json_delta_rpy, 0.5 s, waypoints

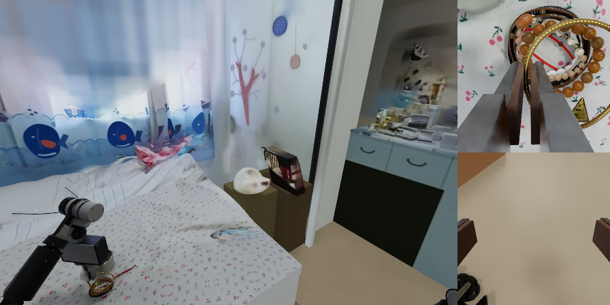R 467 -474 50, 28 0 -96, -2 -100 -1, 74. L 642 485 93, 0 0 -100, -12 -99 0, 4. Base. Camera 117 -1 747, 94 -1 -33, 0 -100 0

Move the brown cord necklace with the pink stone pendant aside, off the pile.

{"right": {"position": {"x": -0.2, "y": 0.1, "z": -0.3}}, "left": {"position": {"x": -59.9, "y": -26.0, "z": -1.3}, "rotation": {"roll": -0.1, "pitch": -0.1, "yaw": -0.1}, "grip": 0.00}, "base": {"forward": -0.1, "left": 0.0, "turn_left": 0.0}}
